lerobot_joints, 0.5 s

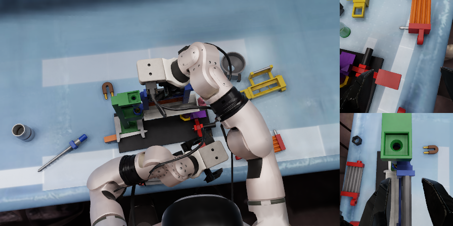R joints -103 -19 50 55 18 34 85, 347 54 236, -5 61 -79, 100 8 0, 34. L joints -56 20 -47 -25 -93 76 48, 206 -82 103, 27 -58 -77, -93 -35 -6, 80. Camera 86 37 952, 28 -3 -96, -10 -100 0
{"right_j1.pos": -103.0, "right_j2.pos": -18.6, "right_j3.pos": 49.8, "right_j4.pos": 54.9, "right_j5.pos": 17.9, "right_j6.pos": 34.4, "right_j7.pos": 85.1, "right_grip.pos": 41, "left_j1.pos": -56.4, "left_j2.pos": 20.3, "left_j3.pos": -47.5, "left_j4.pos": -24.9, "left_j5.pos": -93.3, "left_j6.pos": 76.1, "left_j7.pos": 47.6, "left_grip.pos": 95}

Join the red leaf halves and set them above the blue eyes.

{"right_j1.pos": -103.0, "right_j2.pos": -18.6, "right_j3.pos": 49.8, "right_j4.pos": 54.9, "right_j5.pos": 17.9, "right_j6.pos": 34.4, "right_j7.pos": 85.1, "right_grip.pos": 41, "left_j1.pos": -71.3, "left_j2.pos": 4.4, "left_j3.pos": -60.2, "left_j4.pos": 3.2, "left_j5.pos": -84.6, "left_j6.pos": 73.5, "left_j7.pos": 30.9, "left_grip.pos": 97}
